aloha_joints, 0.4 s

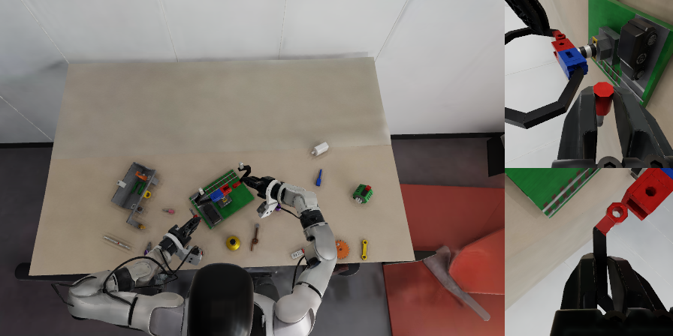R joints -66 -39 48 39 -85 -42 -25, 397 -17 101, 45 80 -39, -43 58 70, 10. L joints -34 95 -75 -44 29 23 14, 259 123 96, 74 -54 -41, -26 34 -90, 14. Camera 26 -43 1092, 38 1 -92, 4 -100 1
[-0.599, 1.658, -1.317, -0.770, 0.502, 0.396, 0.251, 0.17, -1.151, -0.674, 0.833, 0.676, -1.489, -0.725, -0.431, 0.12]

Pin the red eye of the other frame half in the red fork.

[-0.599, 1.658, -1.317, -0.770, 0.502, 0.396, 0.251, 0.00, -1.157, -0.673, 0.830, 0.676, -1.486, -0.724, -0.434, 0.00]
